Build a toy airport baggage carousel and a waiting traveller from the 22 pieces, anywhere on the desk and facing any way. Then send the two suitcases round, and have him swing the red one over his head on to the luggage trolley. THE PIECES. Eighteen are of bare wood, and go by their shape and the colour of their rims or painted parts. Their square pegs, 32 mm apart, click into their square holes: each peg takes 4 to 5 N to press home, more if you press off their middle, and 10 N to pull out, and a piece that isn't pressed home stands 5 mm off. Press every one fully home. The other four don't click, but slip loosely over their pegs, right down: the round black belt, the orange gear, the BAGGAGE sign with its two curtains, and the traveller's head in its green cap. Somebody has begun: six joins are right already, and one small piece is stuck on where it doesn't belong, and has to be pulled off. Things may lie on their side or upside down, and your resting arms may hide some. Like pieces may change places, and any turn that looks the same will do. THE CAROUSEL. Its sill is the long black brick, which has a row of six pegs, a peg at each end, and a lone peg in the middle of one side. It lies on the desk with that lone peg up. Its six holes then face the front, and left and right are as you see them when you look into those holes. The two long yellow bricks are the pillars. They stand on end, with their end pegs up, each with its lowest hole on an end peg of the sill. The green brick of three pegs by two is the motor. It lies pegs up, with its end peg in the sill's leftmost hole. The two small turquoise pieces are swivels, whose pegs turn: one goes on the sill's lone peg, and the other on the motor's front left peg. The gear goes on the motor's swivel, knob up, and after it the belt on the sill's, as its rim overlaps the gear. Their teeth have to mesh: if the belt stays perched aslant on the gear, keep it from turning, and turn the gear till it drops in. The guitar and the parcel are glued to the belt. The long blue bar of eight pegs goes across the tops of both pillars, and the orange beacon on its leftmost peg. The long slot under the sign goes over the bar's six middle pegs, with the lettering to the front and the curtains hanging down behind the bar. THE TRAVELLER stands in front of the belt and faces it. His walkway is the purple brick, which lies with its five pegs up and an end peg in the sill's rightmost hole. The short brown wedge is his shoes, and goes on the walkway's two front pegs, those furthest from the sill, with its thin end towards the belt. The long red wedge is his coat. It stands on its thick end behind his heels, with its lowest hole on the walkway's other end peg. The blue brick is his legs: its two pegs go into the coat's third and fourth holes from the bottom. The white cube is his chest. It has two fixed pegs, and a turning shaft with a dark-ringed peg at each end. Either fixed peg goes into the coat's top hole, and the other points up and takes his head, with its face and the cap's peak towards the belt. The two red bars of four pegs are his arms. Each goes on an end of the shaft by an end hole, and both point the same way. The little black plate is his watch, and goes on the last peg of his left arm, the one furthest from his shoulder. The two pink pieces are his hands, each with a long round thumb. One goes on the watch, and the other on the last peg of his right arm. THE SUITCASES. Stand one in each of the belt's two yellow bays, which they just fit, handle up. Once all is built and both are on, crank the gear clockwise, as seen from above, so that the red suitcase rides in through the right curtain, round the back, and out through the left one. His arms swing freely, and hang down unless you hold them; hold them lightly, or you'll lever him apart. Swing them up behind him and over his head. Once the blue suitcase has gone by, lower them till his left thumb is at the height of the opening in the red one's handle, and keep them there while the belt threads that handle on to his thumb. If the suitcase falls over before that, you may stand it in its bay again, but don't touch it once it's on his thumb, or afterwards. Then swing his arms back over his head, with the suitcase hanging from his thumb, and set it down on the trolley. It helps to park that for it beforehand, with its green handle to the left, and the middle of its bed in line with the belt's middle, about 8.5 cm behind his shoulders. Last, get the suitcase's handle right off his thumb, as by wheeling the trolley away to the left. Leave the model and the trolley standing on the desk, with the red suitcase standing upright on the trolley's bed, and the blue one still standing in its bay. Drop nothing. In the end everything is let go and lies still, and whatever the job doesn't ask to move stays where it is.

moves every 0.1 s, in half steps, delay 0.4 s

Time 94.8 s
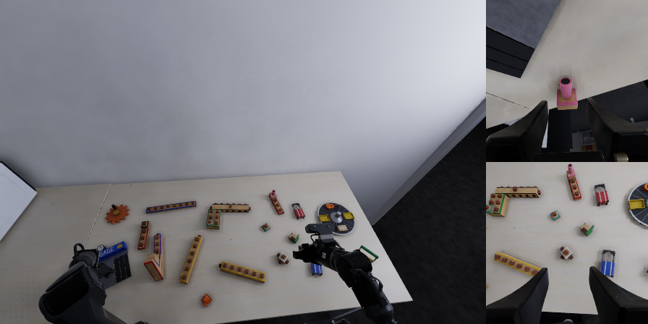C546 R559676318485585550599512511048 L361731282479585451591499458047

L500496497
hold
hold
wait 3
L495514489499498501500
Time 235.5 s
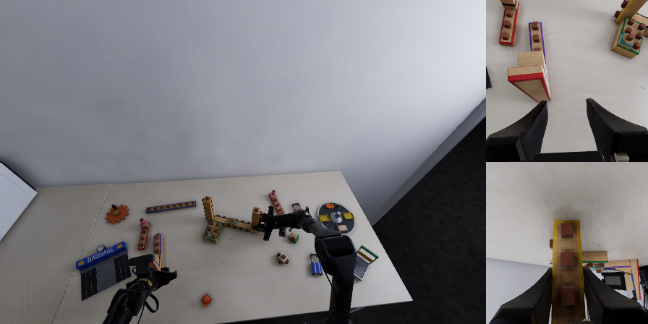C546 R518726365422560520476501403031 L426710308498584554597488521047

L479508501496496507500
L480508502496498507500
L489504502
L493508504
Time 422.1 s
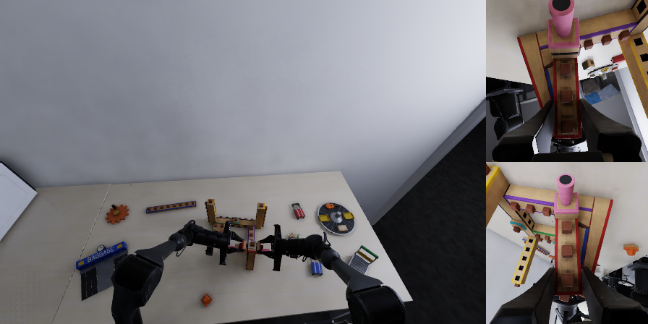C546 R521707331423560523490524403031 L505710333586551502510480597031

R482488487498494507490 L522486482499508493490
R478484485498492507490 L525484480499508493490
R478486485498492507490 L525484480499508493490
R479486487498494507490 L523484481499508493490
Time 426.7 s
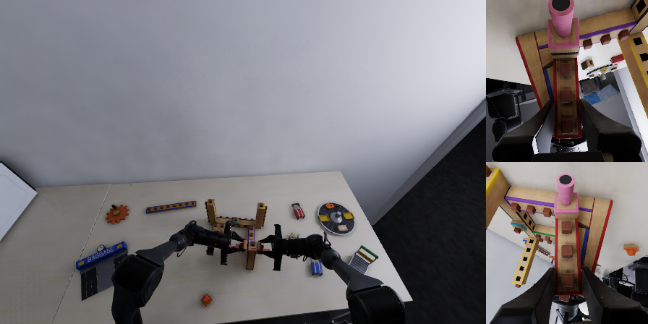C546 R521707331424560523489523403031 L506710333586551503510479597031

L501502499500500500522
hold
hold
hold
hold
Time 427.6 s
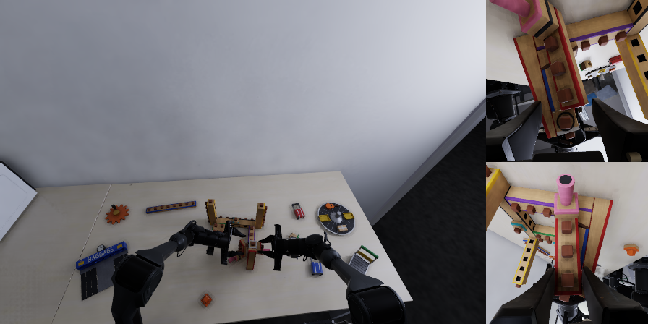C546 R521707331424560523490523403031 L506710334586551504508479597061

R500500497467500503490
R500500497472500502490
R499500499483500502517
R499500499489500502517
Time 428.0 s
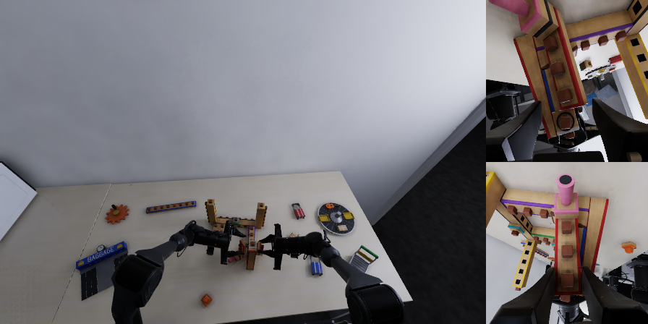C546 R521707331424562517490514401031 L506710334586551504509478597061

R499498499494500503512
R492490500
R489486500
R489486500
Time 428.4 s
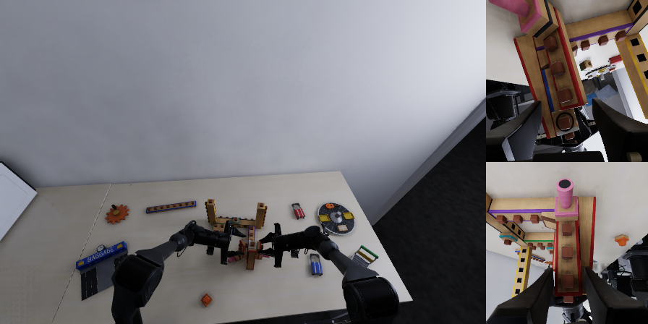C546 R522708331425565509489502401046 L506710334586551504509478597061

R489486500
R499478499 L487494498
R507470496 L476484498
R528456495 L455470496501502501500
R541444494501498504500 L438460495503504503500
R552460509501508501510 L440464485511510509484
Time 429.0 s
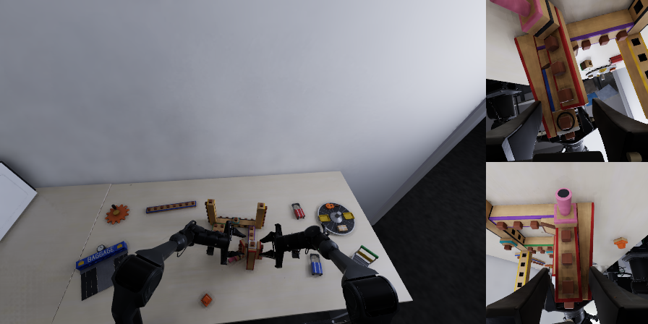C546 R523709331425565510489501401047 L506710333586551503509479597061

R559484524499516499510 L448470477517514515484
R556500533497520497506 L460478475518516516491
R556510536499522496500 L462482478519516518500
R560522540497526494500 L461486479521516519500
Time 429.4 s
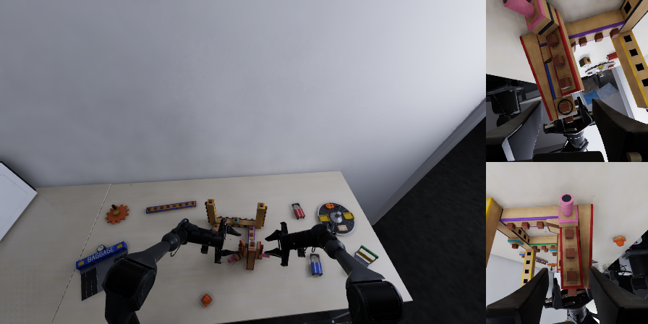C546 R530704332425565511486501401052 L498704333586551503511476597054

R558526541497528494500 L462486481521514519500
R561530539496528493500 L461488482522514520500
R564532536496528493500 L458488482522512520500
R564534533496526493500 L458490485522512520500
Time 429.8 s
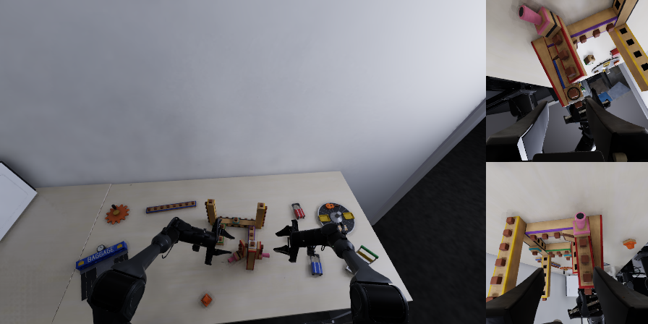C546 R541707337430568519473500404057 L492700329582558501522467592046

R567536527496528493500 L457490486523512522500
R567536525495528494500 L455490487523512522500
R567536522495528494500 L455492487522512523500
R567538519493526493500 L449490487525512526500
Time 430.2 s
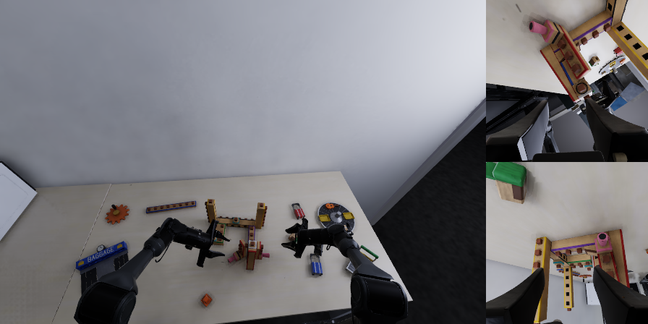C546 R552712343437572529458500409057 L486697326576565502533459585046

R570540516493528493500 L442490488527512529500
R552530511495522494500 L452492493522508523500
R538530511496518496500 L448490494523508525500
R528534512497514497500 L441488493527510529500
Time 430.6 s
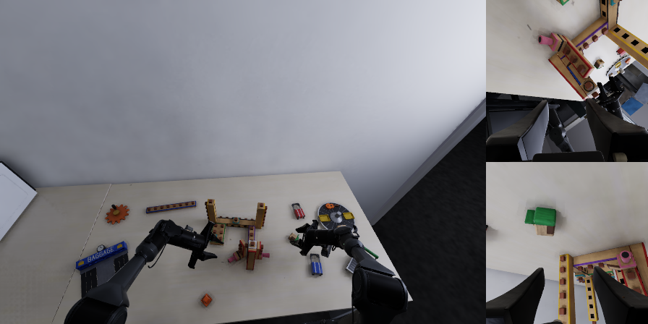C546 R564719347446576536444500417057 L480695323568573505544453577046

R510532513499510499500 L429484492532510533500
R492526515 L425482494533510538500
R485512514 L421480495533508538500
R486504508 L419478496533508538500
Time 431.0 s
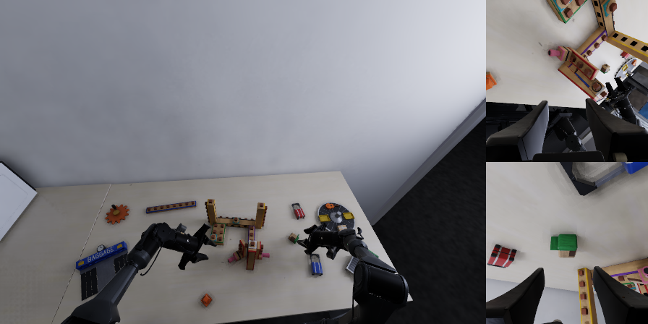C546 R573725349454580539435500424057 L472693321559580512554450568046

R486498505 L415474498531506539500
R486496502 L415472498533504541500
R487496504 L412468497533502541500
R486496502 L415466498531500539500
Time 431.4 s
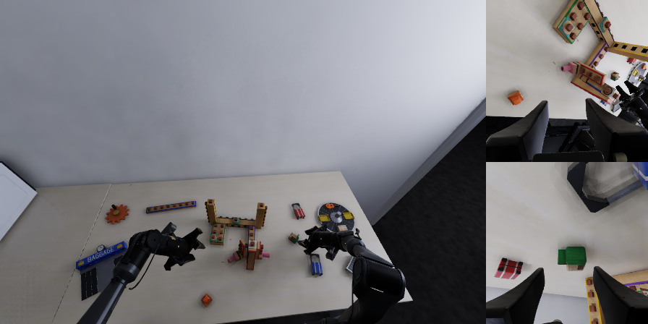C546 R574729351456580540433501426057 L461689319544587523568451555046

R487496504 L438476501522500529500
R487496504 L446478501519498526500
R487496504 L449476501519498523500
R487496504 L449474501519498523500
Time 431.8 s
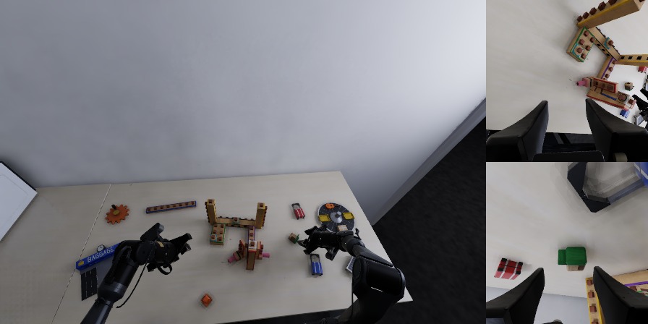C546 R574729351456580540433501426057 L448684317527589536579458545046

R487496504 L463482502514498517500
R490496501 L469484502511498514500
R494498500 L470484503511498512500
R496500498 L470484503511498512500
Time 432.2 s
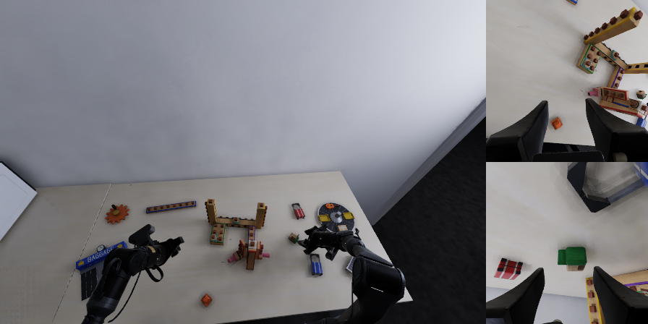C546 R574729351456580540433500426057 L441681316517588544583463541046

L473484503511498512500
L477488505510498510500
L479488504510496510500
L479488504510496510500
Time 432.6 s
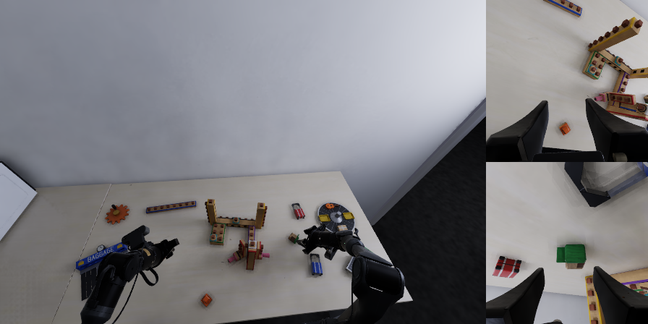C546 R573728351456580541433500426057 L437679315512587548585466540046

L477486505510496510500
L483488505507498507500
L489490505507498504500
L493490507506498503500
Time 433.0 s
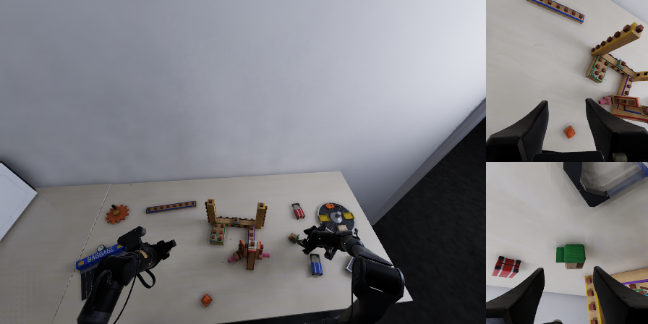C546 R573728351455580541433500426057 L434678315507586550587469540046

L493492507506498503500
L491492508506498503500
L491492508
L493492507
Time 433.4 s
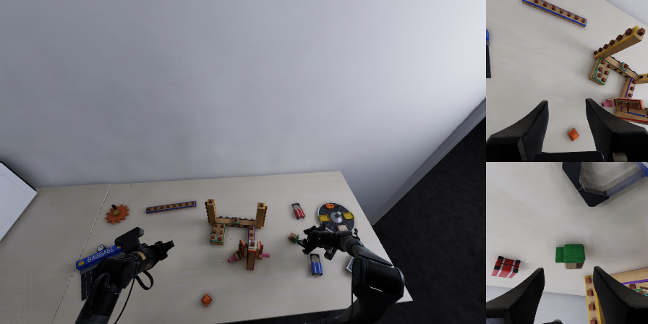C546 R572728351455580541433500426057 L433677315506586551587470540046

L494492508
L494492508
L494492508
L493492507
L491492508
L494492508
L494492508
L494492508
L494492508
L494492508
L494492508
L494492508
L494492508
L494492508
L496494507
L498494507
L500494506
L500494506
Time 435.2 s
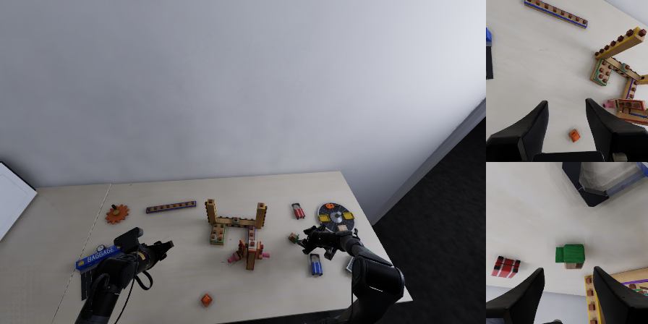C546 R572728351455580541433500426057 L432677315504585552587471540046

R496496501503492497488 L510498510502498493500
R490492501506484495488 L522500515502496487500
R486488502510478493494 L539504521501492477500
R486484502514472489500 L553508524499490470500
R484480507517466486500 L567514527495488463500
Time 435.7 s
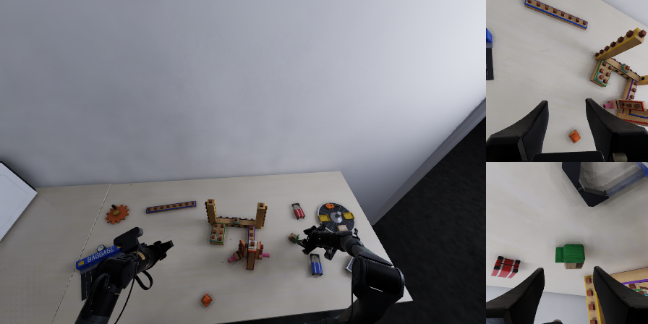C546 R572728351455580541433500426052 L432677315504585552587471540046

R483476508520462484500 L577520529493486457500
R480474508525458482500 L580522529490484454500
R480472505525458482500 L580522526487482454500
R480472505525458482500 L579522522486480456500
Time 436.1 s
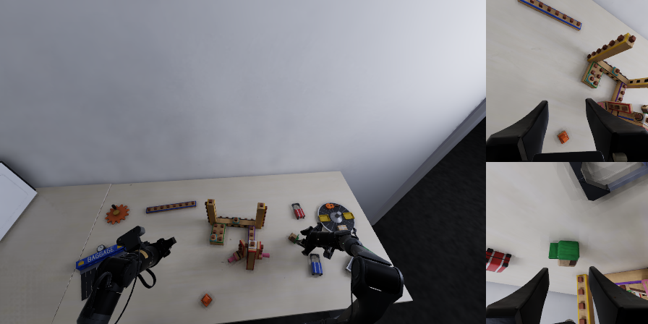C546 R569728350452579538443505418046 L438677318512584554581461544046

R480472505525458482500 L577520521483480456500
R480474505526456481500 L574518521483478456500
R480474505526456481500 L573518519481478457500
R480474505526458481500 L570520516481476460500
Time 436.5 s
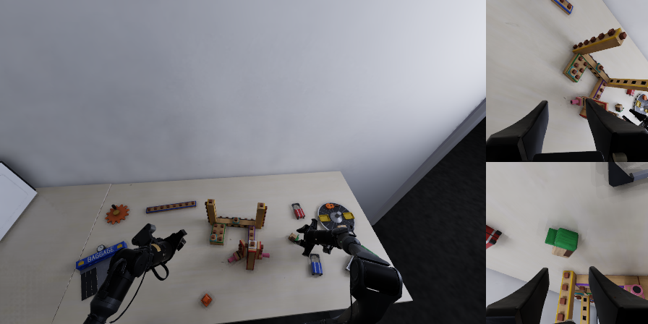C546 R565725350450578536463519409046 L450681322526583549566447554046

R481472504525458482500 L569518515480476461500
R481472504526458484500 L565518513478474463500
R481472504526458484500 L562520513477474461500
R482474501527458482500 L560520512476474462500
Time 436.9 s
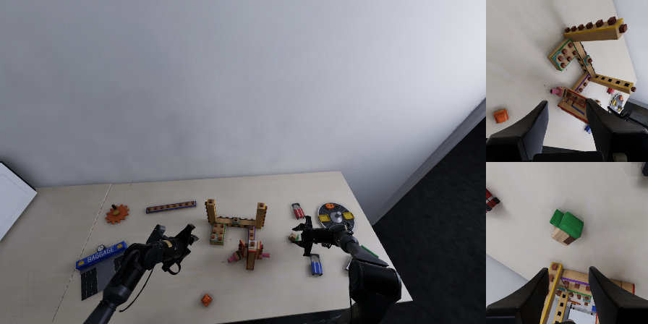C546 R561722350448579533487532406046 L461684325538580546546441566046

R482474501527458482500 L558522512476472465500
R482474501527456482500 L556522510474472467500
R482472501527458482500 L553522510474470467500
R482472501529458484500 L551524510473470468500
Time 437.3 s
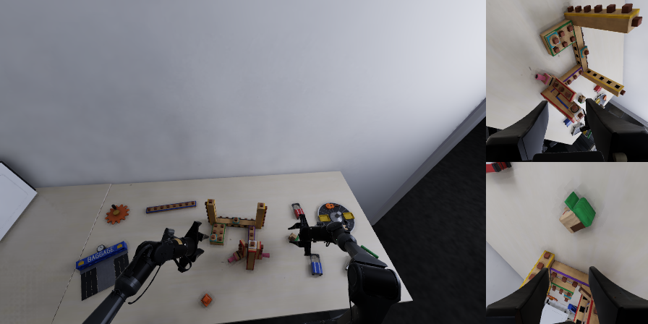C546 R557719349446578531511543410046 L471687326547577542524442578046

R482472501527458485500 L551524510471470469500
R483474500527458485500 L548526510471470469500
R483474500529458484500 L546526508471468472500
R483474500529458484500 L542528507471468472500
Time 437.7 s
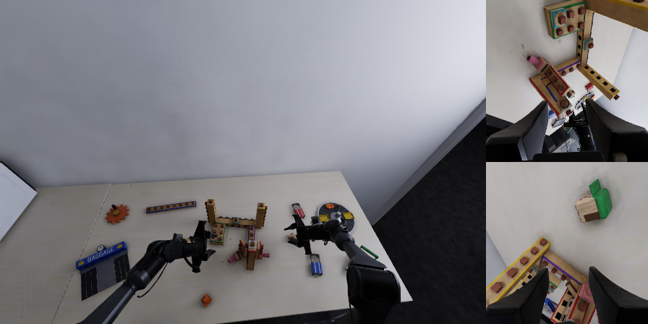C546 R553717348445579528534552421046 L479691328554574540502451587046

R483472500529458484500 L541530508470466474500
R484472498529458484500 L539534507468466475500
R484472498529458484500 L537534507470466476500
R484474498527458485500 L532534505471466478500
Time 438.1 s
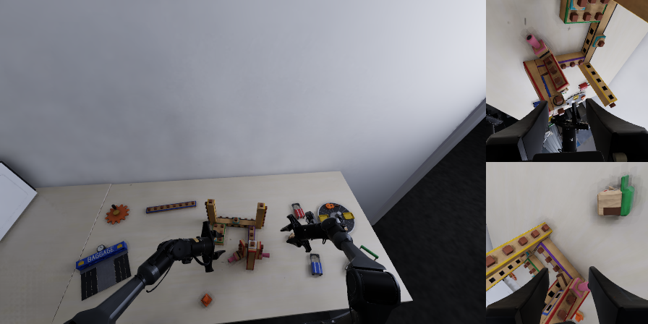C546 R549714347444579525553558438046 L487695329558572538481466592046

R484474498527458485500 L530534505474468481500
R486474497529458487500 L528534506478474485500
R486474497530458485500 L527536508481480488500
R486474497530458485500 L524534511487486493500
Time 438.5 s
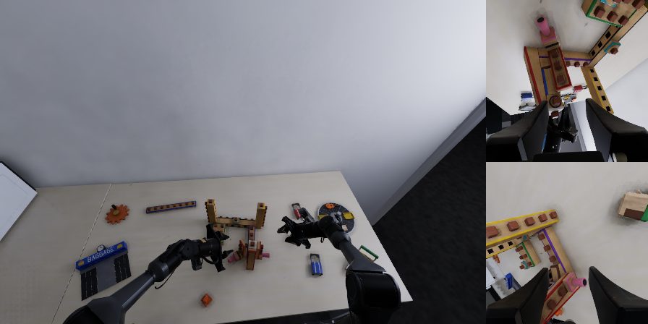C546 R546712346443579522569560460046 L492699330560571538462483591046

R486474497530458485500 L522530512493492496500
R487472495529458487500 L515518510
R487472495529458487500 L510508507
R487472495530458488500 L507500504
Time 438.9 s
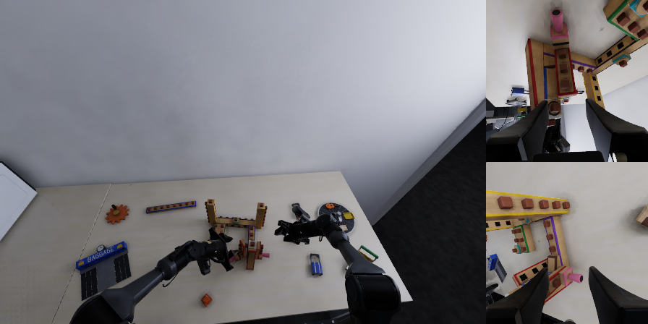C546 R543709344443580519579560484046 L496705331560571537451496587046

R487474495530458488500 L507498504
R487474495530458488500 L507498504
R487474495530458488500 L504500504
R487474495530458488500 L505498506
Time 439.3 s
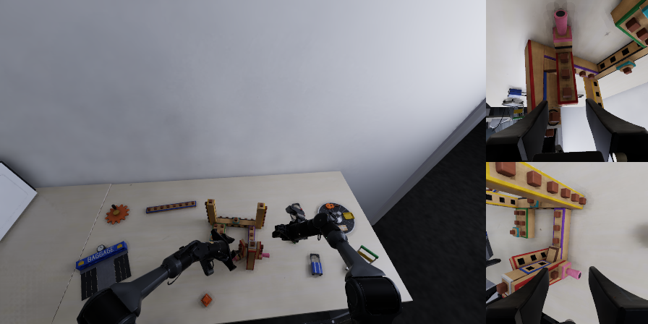C546 R540707342443581516582556510046 L498707331559571537450497586046

R489474494530458488500 L505500506
R489474494530458488500 L504500504
R489474494530458488500 L504498504
R489474494530458488500 L504498504
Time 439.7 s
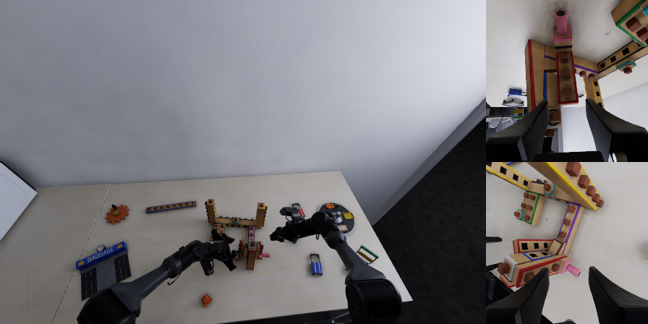C546 R537704340444582513579549536046 L498707331559571537450496587046

R489474494530458488500 L504498504
R490474493531458490500 L504498504
R490474493531458490500 L504498504
R490474493530458491500 L504498504
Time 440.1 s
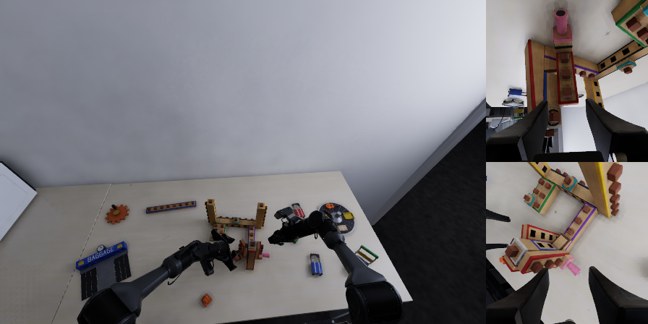C546 R534702337445583511570539559046 L498707331559571537450497587046

R489474494529458490500 L504498504
R492476494529458490500 L504498504
R492476494530458491500 L504498504
R493476493530458491500 L503500503
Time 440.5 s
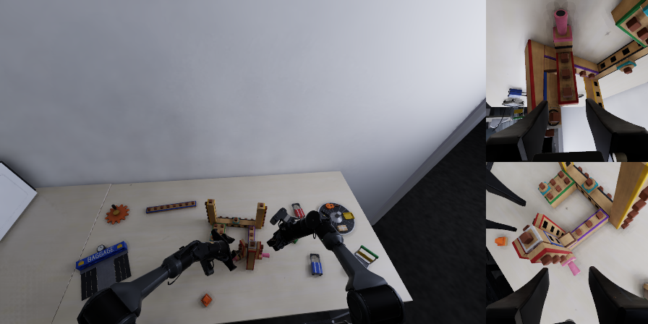C546 R532700335446584509555527579046 L498707331559571537450496586046

R490476493530458491500
R492476494529462492500
R493478496527464494500
R493484498524468494500
